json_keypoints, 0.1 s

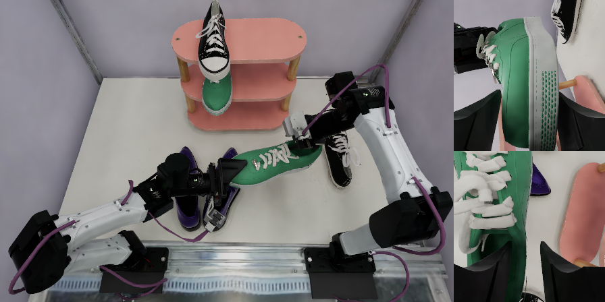R 266 -149 263, 3 76 -65, 91 25 33, 33. L 193 -11 238, 13 -98 -18, 11 19 -98, 59. Camera -165 7 947, 51 2 -86, 1 -100 -2
{"right": {"points": [263.1, -240.1, 340.8, 242.3, -155.7, 253.9, 290.6, -142.2, 271.7]}, "left": {"points": [177.6, 105.7, 259.4, 197.3, -3.6, 199.3, 188.7, -19.0, 276.6]}}

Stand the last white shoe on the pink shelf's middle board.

{"right": {"points": [256.4, -251.6, 344.3, 238.1, -175.3, 249.4, 287.9, -159.3, 269.1]}, "left": {"points": [177.1, 104.7, 279.7, 198.1, -11.0, 248.9, 191.4, -15.8, 286.6]}}
